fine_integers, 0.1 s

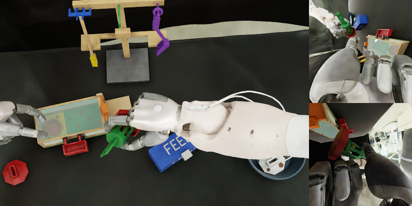R 386 71 192, -12 71 -70, -69 -56 -45, 42, tips -49 -72 201, -47 -125 200, -22 -78 97, -3 -80 91, 16 -86 80. L 429 261 175, -33 -77 -55, 70 20 -69, 62, tips -53 62 199, -50 136 199, -25 79 98, -3 80 94, 15 86 83. Camera 169 10 1055, 32 -4 -95, -12 -99 0
38573,7135,19219,-22455,8492,5111,4179,-4914,-7219,20075,-4675,-12493,20049,-2183,-7838,9746,-262,-7986,9091,1573,-8557,8032,42876,26118,17545,12912,23622,-14362,6182,-5267,6169,19850,-5005,13579,19896,-2465,7856,9759,-286,8016,9351,1498,8554,8293

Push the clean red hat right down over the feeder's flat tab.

36911,5415,17923,-21473,9927,8088,2329,-4913,-7218,20076,-4676,-12492,20049,-2184,-7838,9746,-263,-7987,9090,1570,-8563,8028,40854,30107,14165,14431,23981,-10858,6403,-5267,6172,19850,-4997,13557,19895,-2465,7856,9759,-288,8019,9347,1498,8554,8292
